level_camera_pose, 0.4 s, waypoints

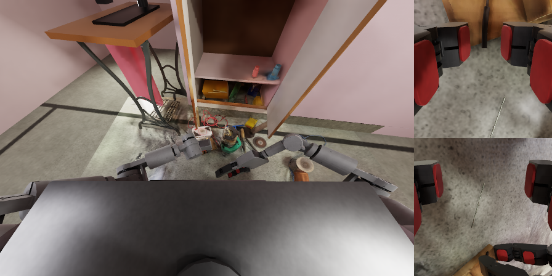R 115 804 214, -65 75 -16, -74 -66 -11, 106. L -31 890 429, 14 95 30, 98 -17 7, 49. Base. Camera 931, 0 84 54, 100 0 0
R529701303435575484426434489106 L492722357514595530598483507049 B500500500

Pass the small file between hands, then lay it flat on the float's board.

R529701303436575484426434489106 L492723357514594529598483507052
